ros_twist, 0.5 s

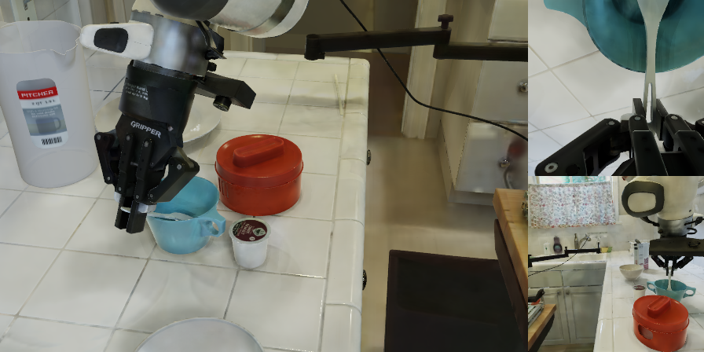R 628 82 82, 21 40 -89, -89 46 0, 13. Camera 434 583 477, 8 -83 -55, -100 -9 0

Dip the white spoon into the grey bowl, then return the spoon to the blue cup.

twist: {linear: {x: 0.011, y: 0.014, z: 0.074}, angular: {x: 0.04, y: 0.01, z: -0.01}}
gripper: {position: 0.000}
